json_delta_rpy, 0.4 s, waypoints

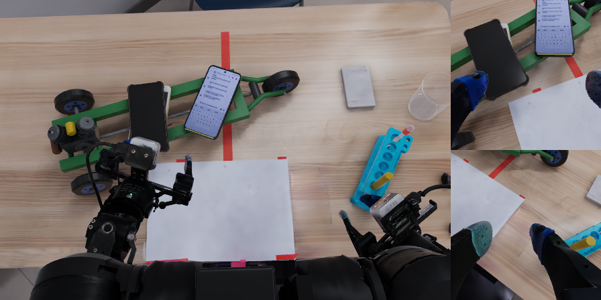R 145 -179 205, 70 47 -54, 58 -81 4, 35. L 269 136 163, 83 -27 -49, -34 -94 -6, 93. Camera 12 15 890, 33 1 -94, -4 -100 -2

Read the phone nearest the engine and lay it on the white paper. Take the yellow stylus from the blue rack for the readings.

{"right": {"position": {"x": 29.7, "y": -80.9, "z": -10.5}, "rotation": {"roll": -10.9, "pitch": 18.9, "yaw": -18.8}, "grip": 0.37}, "left": {"position": {"x": 76.1, "y": 39.9, "z": -29.9}, "rotation": {"roll": 0.5, "pitch": 11.4, "yaw": 24.6}}}
